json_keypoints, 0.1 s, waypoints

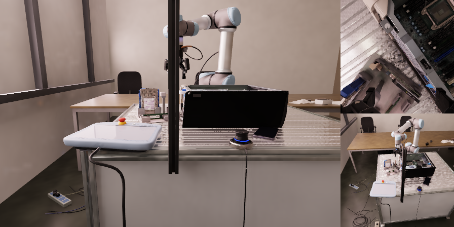R 410 -239 216, -3 3 -100, 58 81 1, 88. Camera 1559 -277 255, -98 0 -20, 0 100 0
{"arm": {"points": [413.5, -242.1, 335.7, 378.5, -282.3, 215.5, 441.5, -195.0, 216.1]}}

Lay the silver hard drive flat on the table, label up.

{"arm": {"points": [397.2, -346.8, 320.1, 350.3, -373.5, 200.1, 442.1, -317.4, 200.0]}}
